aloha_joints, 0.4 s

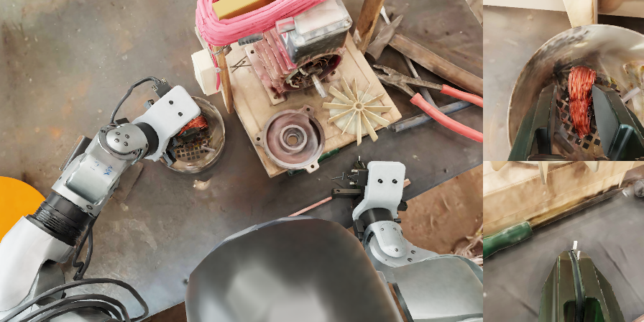R joints 26 -46 32 -44 43 -2 -53, 160 -200 12, 78 -24 -57, -34 -94 -6, 0. L joints -72 60 -66 -5 -53 37 -25, 315 47 35, 27 -60 -76, -94 -32 -8, 28. Camera 114 22 670, 18 -6 -98, -31 -95 0
[-1.262, 1.039, -1.154, -0.085, -0.925, 0.639, -0.431, 0.34, 0.452, -0.805, 0.556, -0.768, 0.750, -0.043, -0.931, 0.00]

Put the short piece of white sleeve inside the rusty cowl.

[-1.262, 1.039, -1.154, -0.085, -0.925, 0.639, -0.431, 0.35, 0.459, -0.821, 0.548, -0.783, 0.759, -0.044, -0.937, 0.22]
